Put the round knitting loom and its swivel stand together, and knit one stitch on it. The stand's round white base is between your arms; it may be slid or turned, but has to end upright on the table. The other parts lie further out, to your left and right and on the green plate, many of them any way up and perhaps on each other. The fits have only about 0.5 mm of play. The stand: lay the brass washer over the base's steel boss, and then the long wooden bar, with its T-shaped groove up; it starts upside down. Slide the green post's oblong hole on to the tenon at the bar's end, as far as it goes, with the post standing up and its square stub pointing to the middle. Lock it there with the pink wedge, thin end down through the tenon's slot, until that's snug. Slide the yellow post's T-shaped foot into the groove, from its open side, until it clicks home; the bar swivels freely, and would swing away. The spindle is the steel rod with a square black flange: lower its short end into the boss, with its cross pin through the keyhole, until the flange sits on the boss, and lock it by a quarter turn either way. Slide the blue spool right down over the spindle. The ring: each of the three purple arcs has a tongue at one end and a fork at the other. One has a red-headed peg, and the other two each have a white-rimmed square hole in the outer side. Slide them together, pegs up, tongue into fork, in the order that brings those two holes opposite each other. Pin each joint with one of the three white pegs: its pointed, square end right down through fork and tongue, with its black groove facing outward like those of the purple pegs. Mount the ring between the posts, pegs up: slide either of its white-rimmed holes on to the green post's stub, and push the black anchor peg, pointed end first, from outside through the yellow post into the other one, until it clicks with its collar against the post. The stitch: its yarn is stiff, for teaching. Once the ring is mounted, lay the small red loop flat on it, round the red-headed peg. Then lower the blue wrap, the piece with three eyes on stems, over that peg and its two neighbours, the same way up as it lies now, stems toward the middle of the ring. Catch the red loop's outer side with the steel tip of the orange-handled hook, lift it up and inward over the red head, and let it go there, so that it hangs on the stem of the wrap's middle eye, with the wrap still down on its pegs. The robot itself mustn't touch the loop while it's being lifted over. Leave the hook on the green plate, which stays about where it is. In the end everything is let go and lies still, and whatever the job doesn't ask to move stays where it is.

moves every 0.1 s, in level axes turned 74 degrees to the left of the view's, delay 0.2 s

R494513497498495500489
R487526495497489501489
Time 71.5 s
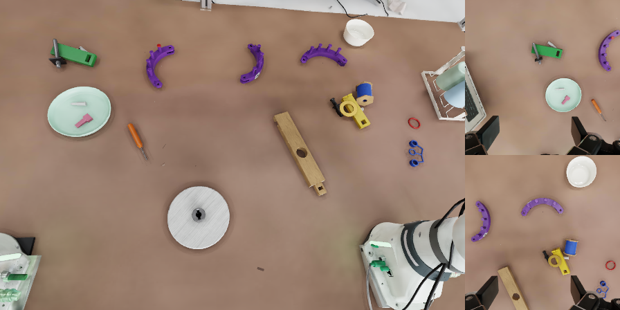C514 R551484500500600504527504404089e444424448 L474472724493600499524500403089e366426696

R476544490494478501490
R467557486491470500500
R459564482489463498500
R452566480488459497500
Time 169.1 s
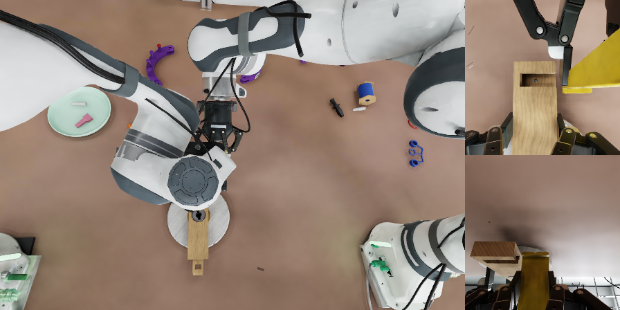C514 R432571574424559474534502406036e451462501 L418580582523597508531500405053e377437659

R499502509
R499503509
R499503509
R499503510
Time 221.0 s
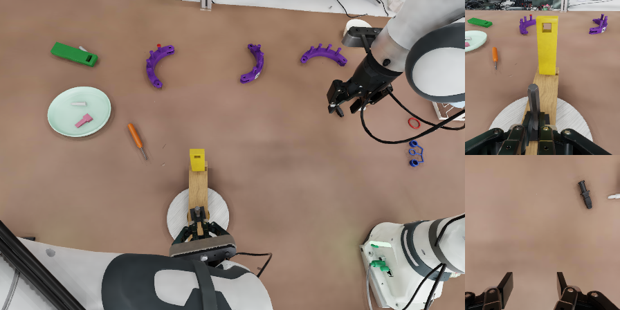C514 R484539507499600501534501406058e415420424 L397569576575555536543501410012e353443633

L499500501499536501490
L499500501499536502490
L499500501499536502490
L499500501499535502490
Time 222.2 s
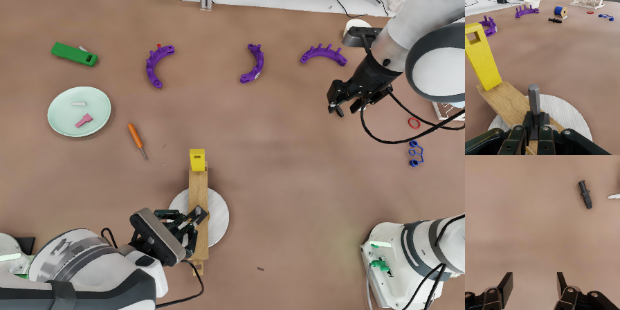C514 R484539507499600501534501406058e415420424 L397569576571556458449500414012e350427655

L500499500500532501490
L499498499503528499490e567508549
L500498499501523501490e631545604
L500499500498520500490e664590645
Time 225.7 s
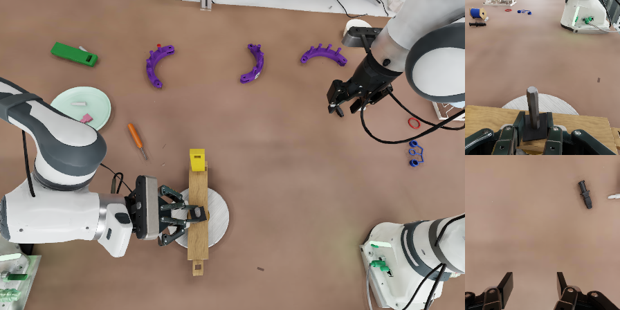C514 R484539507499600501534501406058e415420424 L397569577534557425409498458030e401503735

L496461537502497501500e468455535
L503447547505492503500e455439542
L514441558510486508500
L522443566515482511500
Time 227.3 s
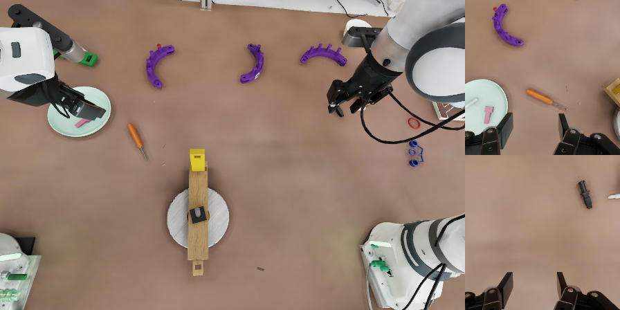C514 R484539507499600501534501406058e415420424 L432529649534593489473498404060e348466760

L558480566486471528500
L558484566484470527500
L558488566482469526500
L558491564480469526500
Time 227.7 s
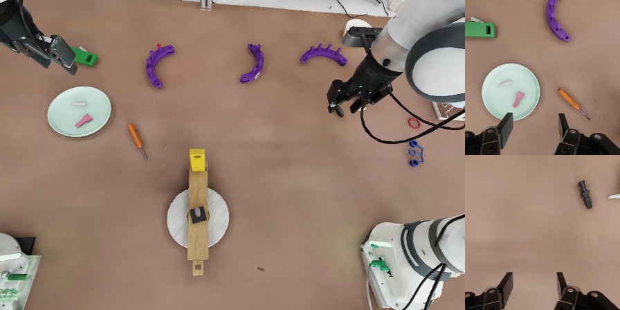C514 R484539507499600501534501406058e415420424 L446525673515599494507493400060e349464759

L557496562477468525500
L557499560474467523500e541507491
L556506559471467521500e541516495
L556511561469466519500
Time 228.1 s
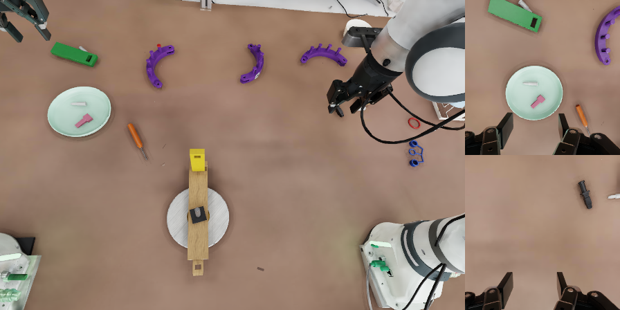C514 R484539507499600501534501406058e415420424 L458527695498599488538490408060e353463758

L554518561467466517500
L554525559465465515500
L552537552462465511500
L551549545459465508500
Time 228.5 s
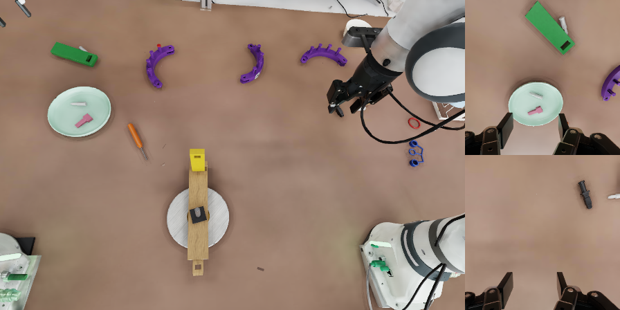C514 R484539507499600501534501406058e415420424 L473532722488593466575486435060e362467757

L548566533457466504500
L546579525456467501500e520588512
L542584510459470498500e513582510
L537585500464474496500
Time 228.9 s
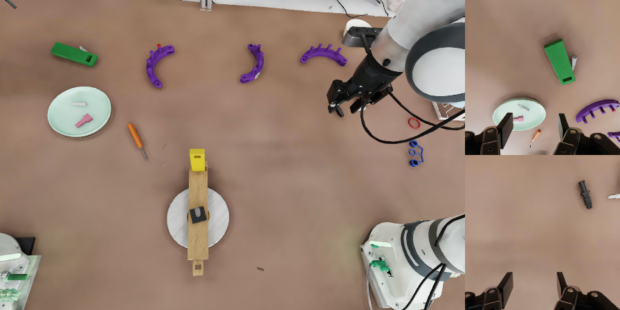C514 R484539507499600501534501406058e415420424 L482544742497583444593482469060e367479759

L532566484473482495500
L528547471480489494500
L524527473484493494500e509524497
L516524480485494495500e507520498
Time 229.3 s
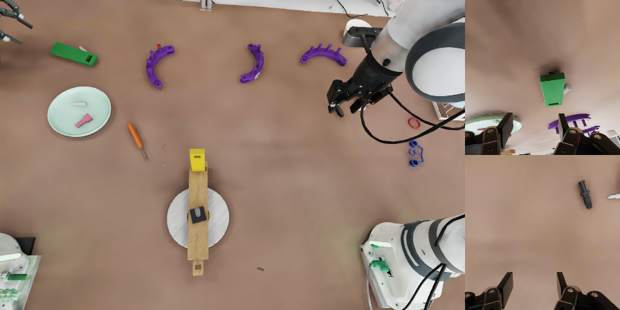C514 R484539507499600501534501406058e415420424 L487565747510569428598479494060e367494762

L511521486486495496500
L509517490488496495500
L508514492489497495500
L508514493489497495500
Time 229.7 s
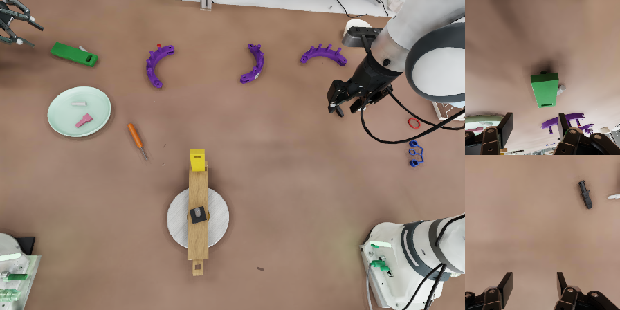C514 R484539507499600501534501406058e415420424 L491568742513566426598478498060e369496762

L500500500500500500500
L500500500
hold
L500500497
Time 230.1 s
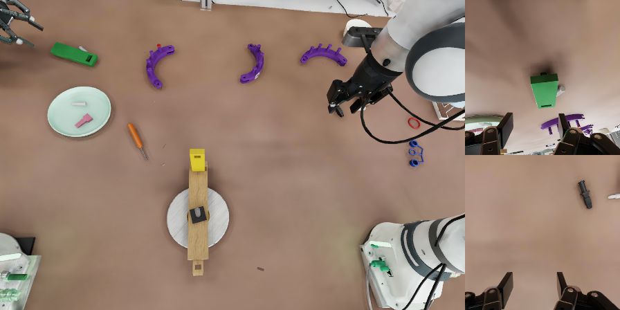C514 R484539507499600501534501406058e415420424 L491568742513567427598478498060e369496762

L500502495
L500505493497500500500
L500505493497500500500
L500504493497500500500
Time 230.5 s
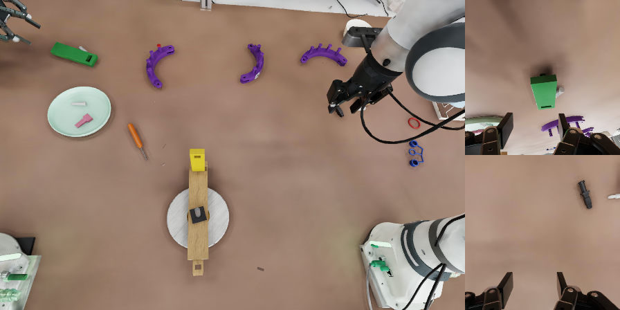C514 R484539507499600501534501406058e415420424 L491567744513568428598479497060e369494761

L502503495497500499500
L503501496497499499500
L503500497497499499500
L504499498497499499500
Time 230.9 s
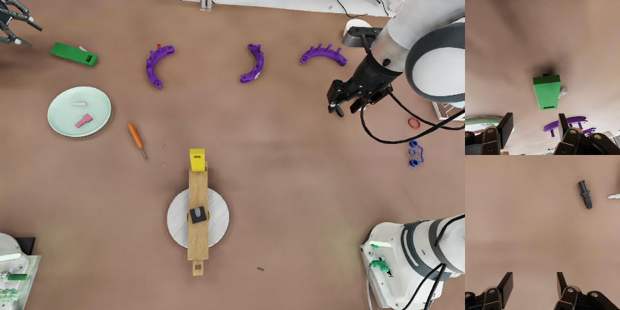C514 R484539507499600501534501406058e415420424 L490568743512568428598479497060e369495761

L504498499
L504497500
L504497502
L503497502
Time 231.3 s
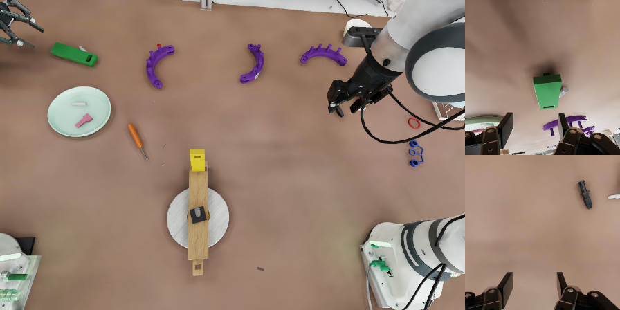C514 R484539507499600501534501406058e415420424 L490569742512567427598480497060e369496762

L503498502
L502499501
hold
hold
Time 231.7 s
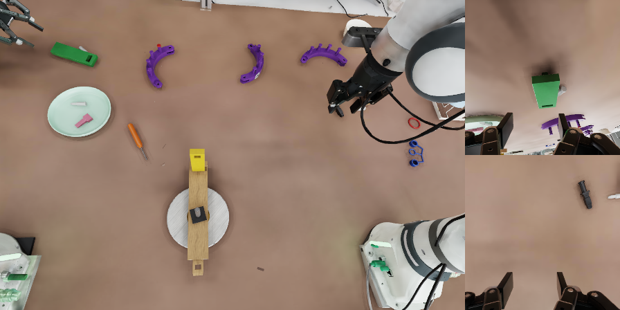C514 R484539507499600501534501406058e415420424 L491568742513566426598479498060e369496762

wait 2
Le505487496
Le510473492
L499503502e515460487
L496504507505501502500e519450481
L494505511507501502500e524438475
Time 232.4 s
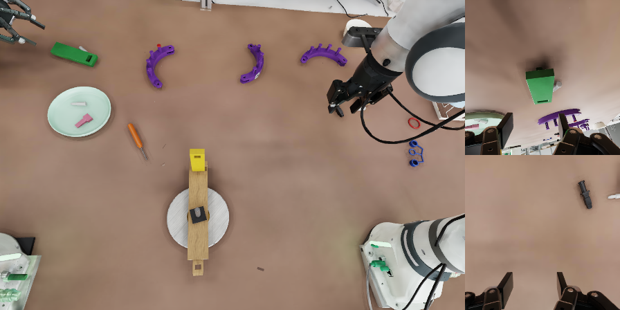C514 R484539507499600501534501406058e415420424 L493567740515562423597477500060e370495761

L492503516509501503500e526435470
L490504519509500503500e531428463
L489501525513500504500e535425456
L491493527514500503500e532433455
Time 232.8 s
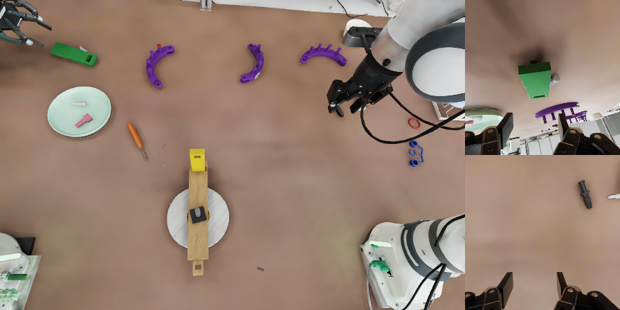C514 R484539507499600501534501406058e415420424 L494569736515557419597475501060e375490758

L494487519511501503500e529447456
L493490510508501502500e528461457
L492494506505502502500e528472458
L492496506504502502500e528479458
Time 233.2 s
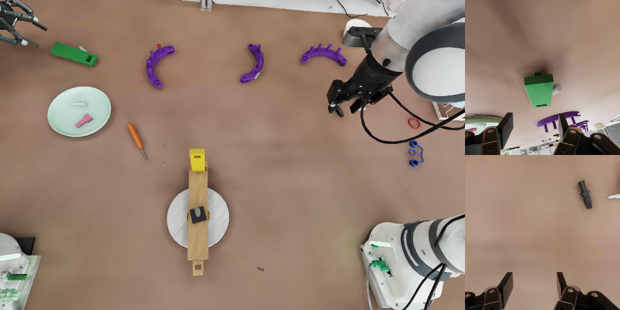C514 R484539507499600501534501406058e415420424 L493569741515563424597477500060e385474746

L493494506503501501500
L498491505
L501491503
L500493502
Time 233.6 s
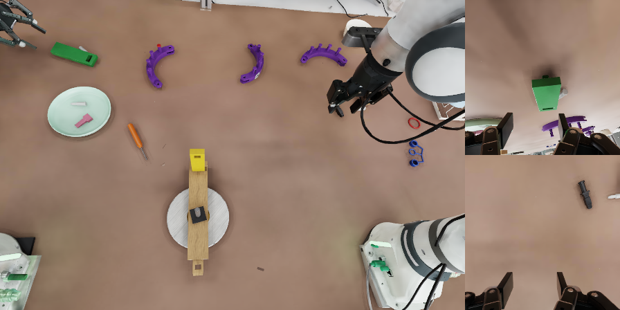C514 R484539507499600501534501406058e415420424 L491570741512567426598479497060e392469736

L499497501
hold
L501500498
L501500497
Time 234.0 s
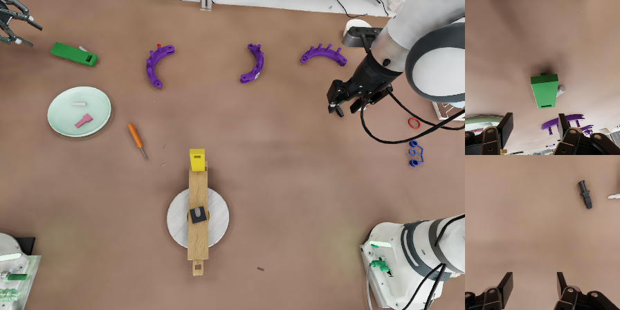C514 R484539507499600501534501406058e415420424 L491568743513566426598478498060e393467735

L501500497
hold
hold
hold
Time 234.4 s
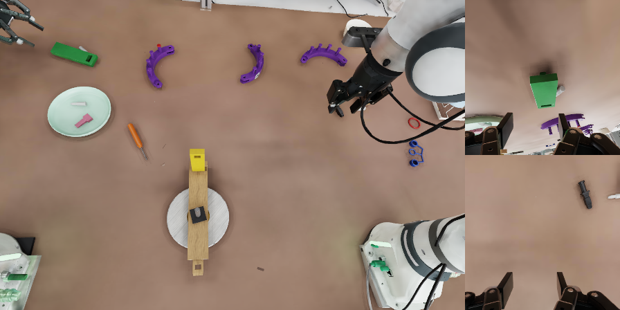C514 R484539507499600501534501406058e415420424 L491568742513566426598478498060e393467734

hold
hold
hold
hold
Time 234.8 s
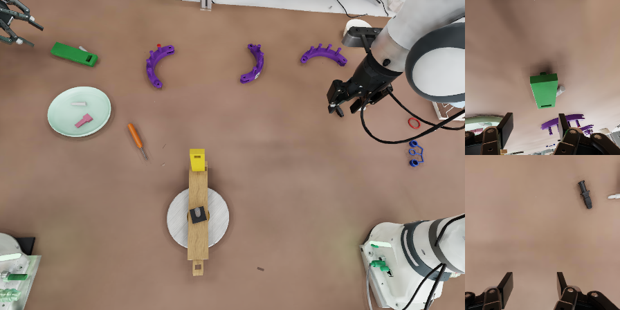C514 R484539507499600501534501406058e415420424 L491568742513566426598478498060e393467734

L500500498502507501500
L500500495505515501500
L500501494511526500500
L502504496515534500500
L506507497518539498500
L508511499519542497500
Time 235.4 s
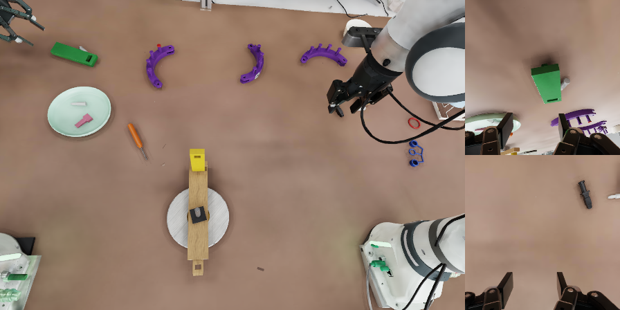C514 R484539507499600501534501406058e415420424 L490566739503569428596478483060e395468732

L508513501520543495500
L507514503519544493500
L506512505518544491500
L504509505517544490500
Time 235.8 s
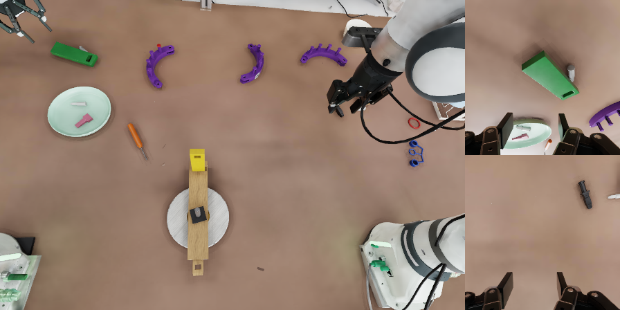C514 R484539507499600501534501406058e415420424 L490565735480581445579480442060e401472725

L504506506516543488500
L503503506515543486500
L500500504514543485500
L496497502512544484500
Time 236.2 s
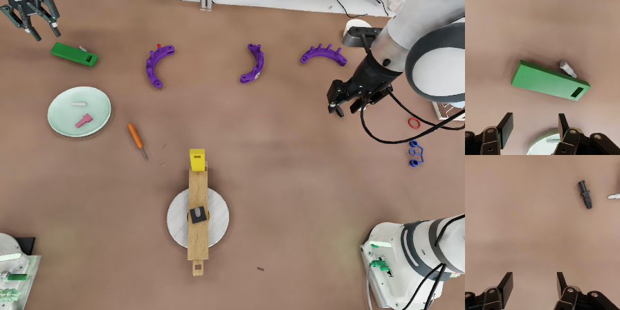C514 R484539507499600501534501406058e415420424 L493567733471590468543483411060e404470717

L494496499510544483500
L493496496508545482500
L493497494505545482500
L494497492504545482500
